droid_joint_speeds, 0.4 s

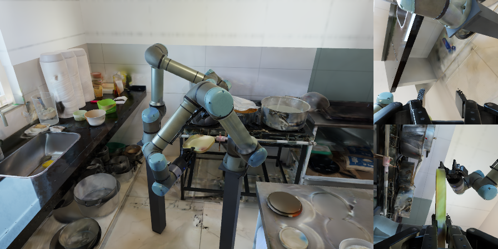R joints -129 -54 101 -37 -124 -94, -206 -117 219, 98 -7 17, -15 20 97, 12. L joints 16 -86 107 -67 -127 58, 62 -5 276, -73 37 -58, 53 -23 -82, 48. Camera -1238 -620 947, 79 42 -45, 46 -89 0

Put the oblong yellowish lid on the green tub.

[-0.70, 0.07, -0.33, -0.10, -0.08, 0.14, 1.00, -0.17, 0.18, -0.01, -0.07, -0.29, 0.00, 0.45]
